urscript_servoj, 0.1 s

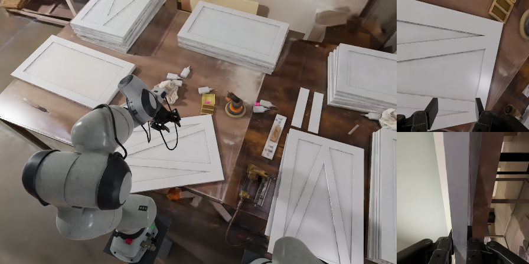R joints -77 56 -26 -127 60 74 -100, 129 -540 29, 90 44 -5, -4 -2 -100, 17. L joints 20 -13 -9 -149 -38 132 0, 435 292 206, 13 -40 -91, 58 -71 40, 56. Camera -43 -15 1203, 44 17 -88, 36 -93 0
servoj([-1.3515, 0.9747, -0.4476, -2.2098, 1.0444, 1.2915, -1.7472]) # right
rq_move(206) # right
servoj([0.3416, -0.2282, -0.1524, -2.5972, -0.6549, 2.2981, 0.0087]) # left
rq_move(93) # left

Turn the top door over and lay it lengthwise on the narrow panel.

servoj([-1.3802, 1.0174, -0.4329, -2.2039, 1.0325, 1.2794, -1.7696]) # right
rq_move(254) # right
servoj([0.3616, -0.2363, -0.1438, -2.5873, -0.5890, 2.2759, 0.0098]) # left
rq_move(96) # left
